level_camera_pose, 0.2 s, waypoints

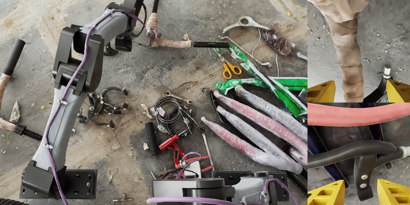R 159 878 -93, 28 95 -17, 95 -24 21, 32. L -109 851 479, -11 96 24, -11 23 -97, 53. Camera 921, 0 97 25, 100 0 0
R540720227528595483595476521032 L473713370489596524489523403053

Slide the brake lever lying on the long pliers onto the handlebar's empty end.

R541722226529594482595474519032 L472715372489596527489525404054
